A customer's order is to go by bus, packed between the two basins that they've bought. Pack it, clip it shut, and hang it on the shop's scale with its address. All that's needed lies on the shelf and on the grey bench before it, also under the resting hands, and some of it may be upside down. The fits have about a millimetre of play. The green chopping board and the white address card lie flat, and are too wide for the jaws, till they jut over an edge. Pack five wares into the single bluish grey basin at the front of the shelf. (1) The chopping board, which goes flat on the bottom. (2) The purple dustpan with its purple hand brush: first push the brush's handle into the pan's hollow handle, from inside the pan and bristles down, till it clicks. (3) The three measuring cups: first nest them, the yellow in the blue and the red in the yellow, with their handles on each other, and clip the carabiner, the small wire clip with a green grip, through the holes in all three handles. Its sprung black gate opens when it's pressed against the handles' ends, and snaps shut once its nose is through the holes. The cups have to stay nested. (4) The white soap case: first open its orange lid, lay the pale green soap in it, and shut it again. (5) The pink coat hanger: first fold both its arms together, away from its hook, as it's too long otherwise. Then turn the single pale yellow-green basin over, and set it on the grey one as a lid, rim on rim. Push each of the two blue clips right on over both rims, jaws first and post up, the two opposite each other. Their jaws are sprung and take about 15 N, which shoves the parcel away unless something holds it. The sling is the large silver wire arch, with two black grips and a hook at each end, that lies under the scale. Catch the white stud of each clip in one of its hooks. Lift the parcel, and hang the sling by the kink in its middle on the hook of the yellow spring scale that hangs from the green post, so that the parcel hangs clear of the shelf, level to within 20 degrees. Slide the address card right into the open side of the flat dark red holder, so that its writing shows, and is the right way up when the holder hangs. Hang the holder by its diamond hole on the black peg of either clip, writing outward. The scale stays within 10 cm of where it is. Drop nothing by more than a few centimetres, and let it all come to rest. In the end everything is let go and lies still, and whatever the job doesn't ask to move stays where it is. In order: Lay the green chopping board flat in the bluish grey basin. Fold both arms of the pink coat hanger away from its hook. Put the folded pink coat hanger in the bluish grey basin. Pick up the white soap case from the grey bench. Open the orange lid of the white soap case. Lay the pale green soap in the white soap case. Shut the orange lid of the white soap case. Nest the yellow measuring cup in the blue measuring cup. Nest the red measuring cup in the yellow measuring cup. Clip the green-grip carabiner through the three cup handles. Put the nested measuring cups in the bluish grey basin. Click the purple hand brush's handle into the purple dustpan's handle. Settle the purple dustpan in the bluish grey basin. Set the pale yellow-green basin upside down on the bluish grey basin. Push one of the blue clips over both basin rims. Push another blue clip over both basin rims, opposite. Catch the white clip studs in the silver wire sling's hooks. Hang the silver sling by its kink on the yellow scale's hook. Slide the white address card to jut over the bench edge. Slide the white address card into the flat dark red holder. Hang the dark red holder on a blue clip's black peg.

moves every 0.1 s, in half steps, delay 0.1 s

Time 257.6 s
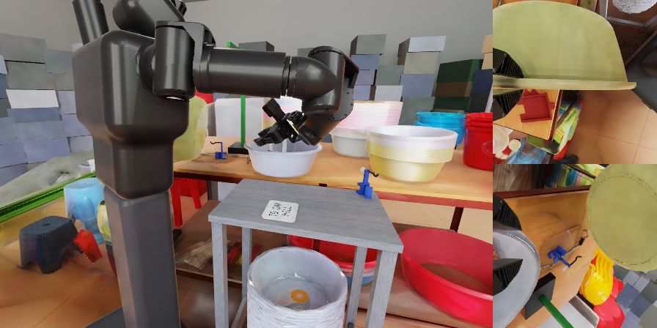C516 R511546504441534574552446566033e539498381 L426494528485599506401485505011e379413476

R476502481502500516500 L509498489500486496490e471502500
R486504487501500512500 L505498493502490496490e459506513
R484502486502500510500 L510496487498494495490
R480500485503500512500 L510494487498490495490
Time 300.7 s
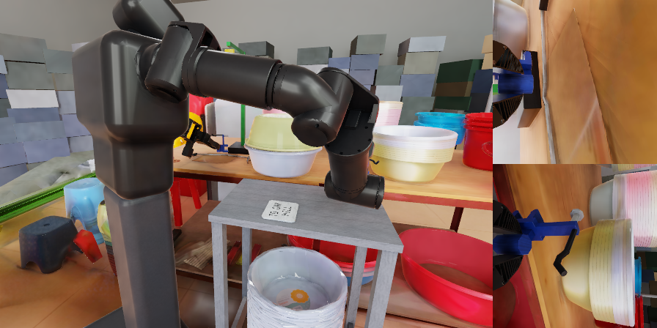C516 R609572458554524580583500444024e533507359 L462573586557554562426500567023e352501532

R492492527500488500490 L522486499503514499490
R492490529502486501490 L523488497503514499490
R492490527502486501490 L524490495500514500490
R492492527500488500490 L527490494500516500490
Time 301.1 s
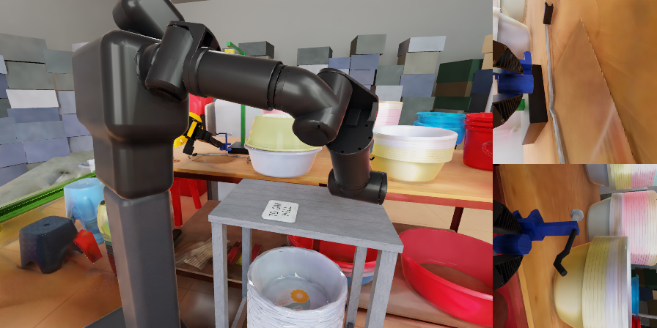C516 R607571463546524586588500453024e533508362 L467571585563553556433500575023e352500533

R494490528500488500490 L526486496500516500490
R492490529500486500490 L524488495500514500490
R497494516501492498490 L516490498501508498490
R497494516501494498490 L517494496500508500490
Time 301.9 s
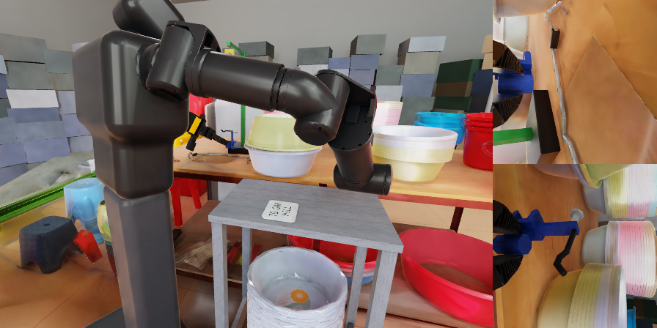C516 R604567473531523592595500469024e535508367 L475567583573553543449500586023e355499534

R495494517500492500490 L519490497500508500490
R495492517500492500490 L517492496500508500490
R492492523500490500490 L522490494500514500490
R490488528502488501490 L524490495500514500490
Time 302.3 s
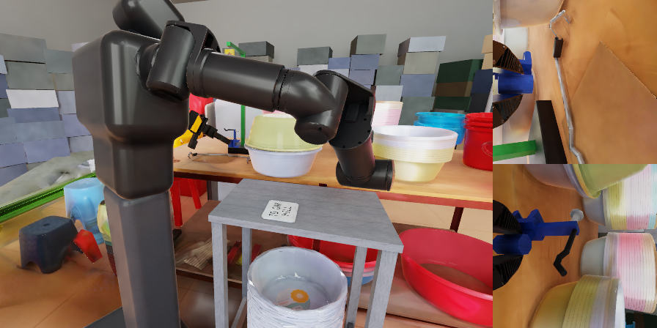C516 R602566477524523594597499476024e535508370 L478565582576553536457500590023e357498535

R491490526500488500490 L524488495501514498490
R493488525500488500490 L524488495501514498490
R494490519500492500490 L516492498500508500490
R495492517500492500490 L517492496500510500490
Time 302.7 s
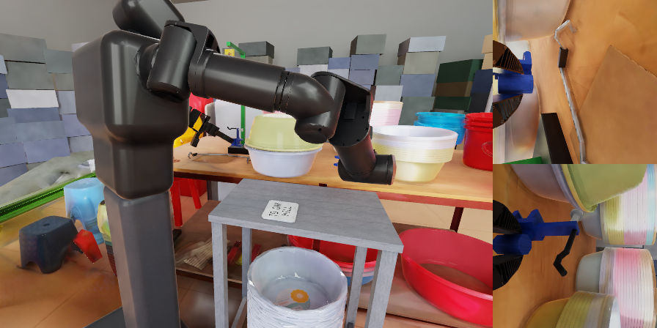C516 R600563482516523596599499484024e536509374 L482563582579553530465500594023e360498536

R490490522500488500490 L520490494500514500490
R491488526500488500490 L521490496500512500490
R492488523500490500490 L521490496500512500490
R493490521502492501490 L519492495500510500490
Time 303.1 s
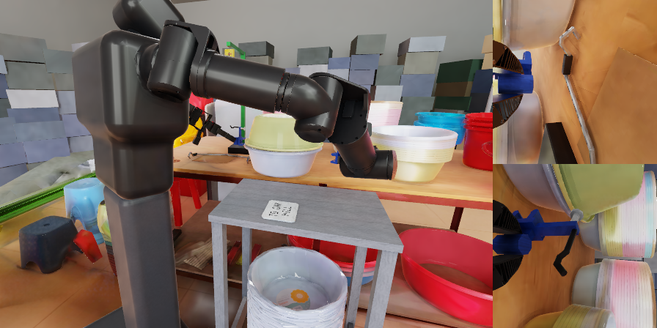C516 R598562486507524597600499493024e536509378 L486561581582553522474500597023e362498537

R494490519502492501490 L517490496500510500490
R494494513 L515494496500508500490
R497494512500496500490 L512494499500506500490
R494494513500494500490 L513496495500506500490
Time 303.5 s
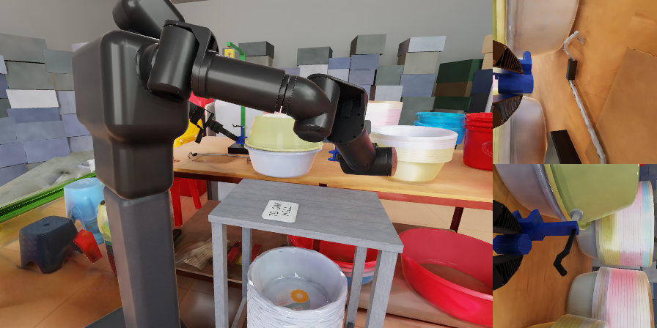C516 R597560489503523597600499497024e536509381 L489560580583553517480501598023e365497538

R494494515500494500490 L512494497500506500490
R494494513500494500490 L511496494500508500490
R493494510 L510496498
R496496509500496500490 L510496498500504500490
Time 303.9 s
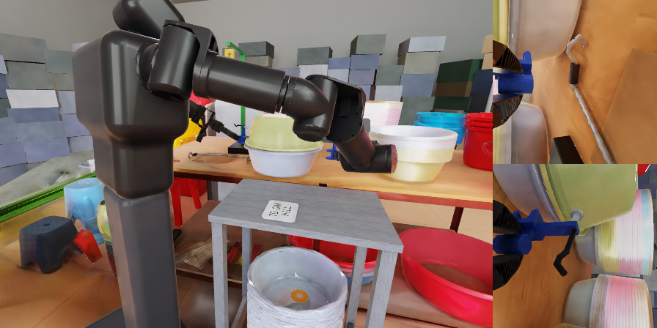C516 R596559491499523597600499501024e536509384 L490559580583553514483500599024e366497538

R496496509 L509496495500506500490
R496496509499496502490 L508498497
R494496508 L508500497500504500490
R496496509500498500490 L509498495
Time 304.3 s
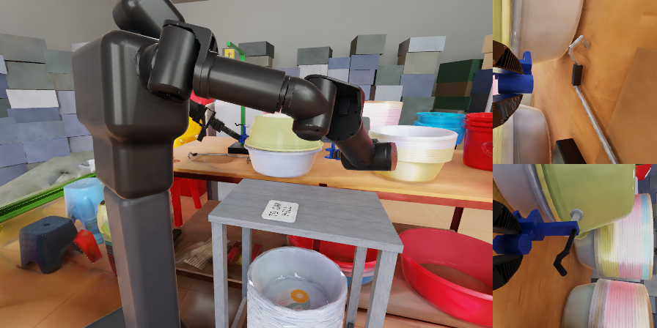C516 R595558493496524597600500504024e536509385 L492558579584553511486500599024e367497538

R496496509 L508498497500504500490
R494498508500496500490 L509498495
R494498508 L508500497500504500490
R497498507500496500490 L506500496
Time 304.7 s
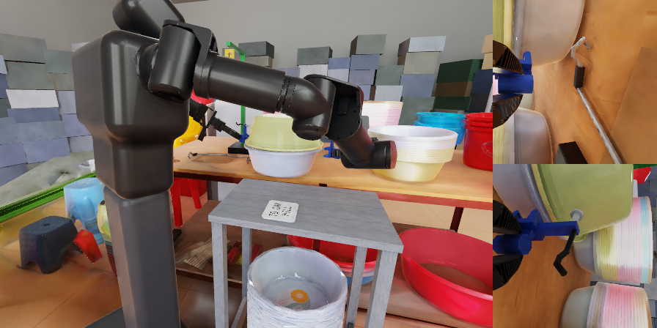C516 R594558494494524597600499506024e536509387 L493557579584553509489500599024e368497539

R497496507 L506498496500504500490
R499496508500498500490 L509498495
R497496507500496500490 L508500497500504500490
R495498507 L506500496
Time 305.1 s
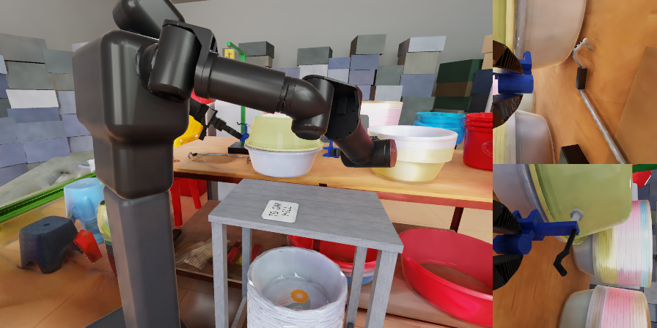C516 R593557495491524597600499509024e536509388 L494557579584553507491500600024e369497539

R498498504 L503502497
L503502497
L502502496
L502502496
L502502496
L502502496
L502502496
L502502496
L503500497
hold
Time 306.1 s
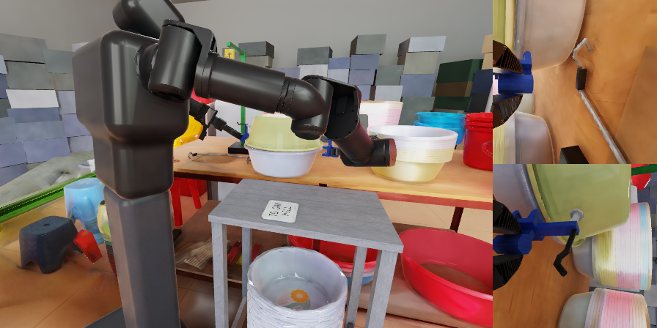C516 R593557496491524597600499509024e536509389 L494557579584553507492500600024e370497539

hold
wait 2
R491500509 L508500492
R485500515 L517500486
R480502515 L519500482
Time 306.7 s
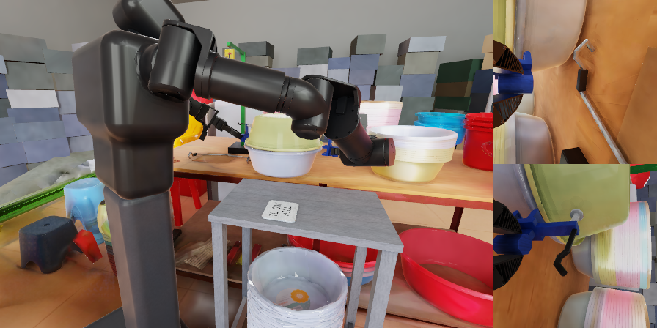C516 R592556497491524597600499509024e536509389 L496557577585553507492500600024e371497539

R482502512 L515500485
R482502512 L515500487
R488502508 L510500491
R490502507 L509498491
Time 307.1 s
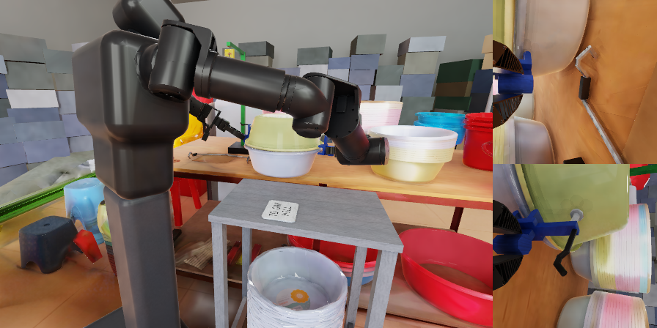C516 R589556500491524597600499509024e537508388 L499557575585553507492500600024e372497539

R488502508 L511500490
R485502509 L512500488
R482502512 L514502484
R478502514 L515500480
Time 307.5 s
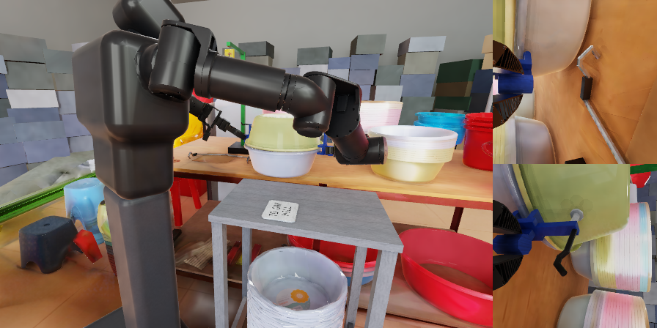C516 R589556500493524597600499507024e537508387 L500557575584553509490499600024e373497539

R476502516 L516500479
R474502515 L513500480
R475502513 L510500487
R474502515 L511502485
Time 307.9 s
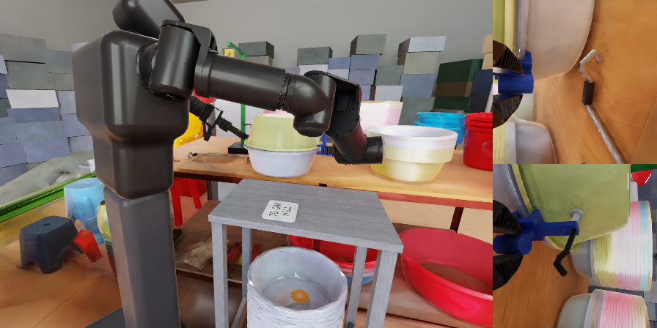C516 R588556501494524597600499506024e537507387 L501557573584553508491499600024e374497540

R473502517 L512502483
R470502518501494503490 L513500480
R468502519501494503490 L516500479
R468500519502494501490 L515500476
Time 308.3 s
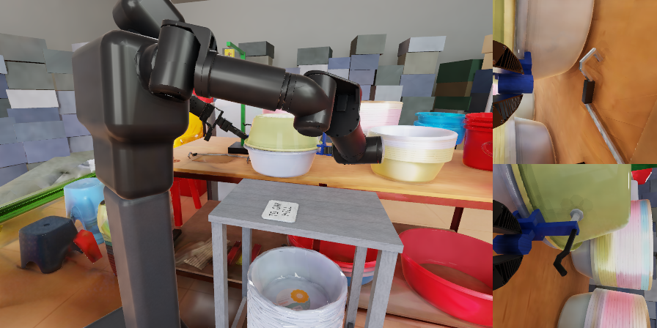C516 R586557502493524597600500507024e537507387 L502557573584553509490499599024e375497540

R483500510 L512500479
R483500508 L511500481
R487500505 L508500482
R489500504 L505500485
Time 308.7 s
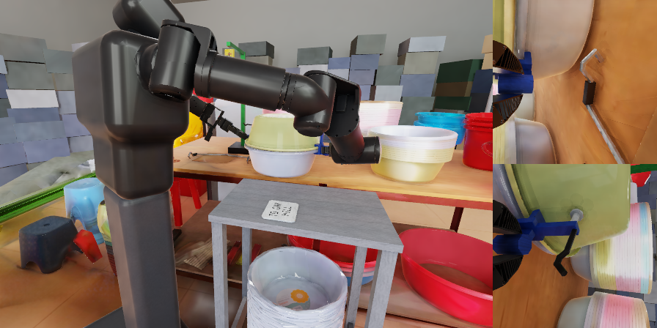C516 R586557503494524597600499507024e537507387 L502557573584553509490499599024e375497540

R490500502 L504500486
R493500501 L500500489
R496500500 L500500491
R498500499 L498500495
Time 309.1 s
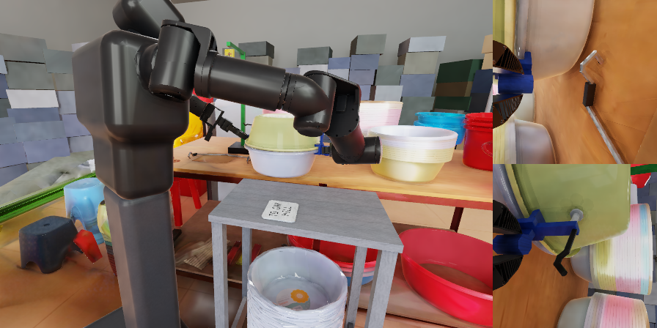C516 R586557502493524597600499508024e537507387 L502557573584553508491499600024e375497540

L497500497
L497500497
hold
hold
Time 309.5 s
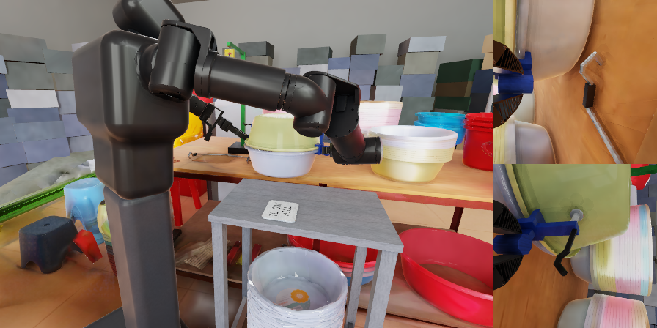C516 R586557502492524597600499508024e537508387 L502557572584553507491500600024e375497540

hold
R497500501500498500514 L499500497500502500514
R498500499500498500514 L499500497500502500514
R500500500500500500512 L500500500500500500512
R503504499499502502505 L499502502500500500506
R503504499
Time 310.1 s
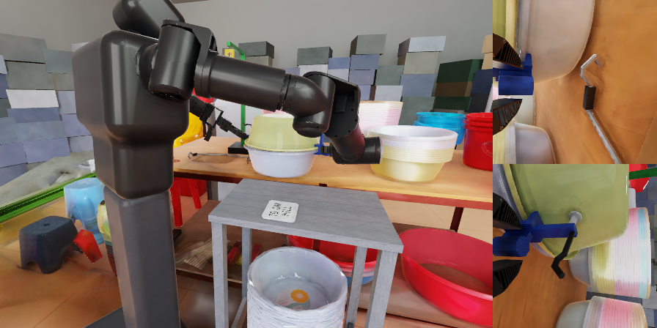C516 R585556503491523597600500509036e537508388 L502556572585553506493500600036e375497540

R501504498 L498502504
R501504498 L498504505
R502504496 L498504505
R504502486 L490498502
